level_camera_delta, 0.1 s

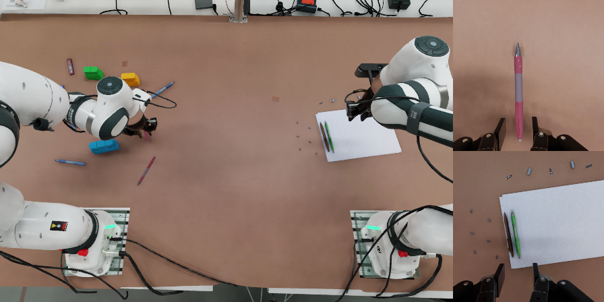R 447 833 400, 0 100 0, 100 0 -2, 39. L -323 1009 411, 0 100 0, 97 0 26, 36. Camera 1038, 0 95 32, 100 0 0

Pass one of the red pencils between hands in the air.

R500500500500500500501 L500509498500500500501
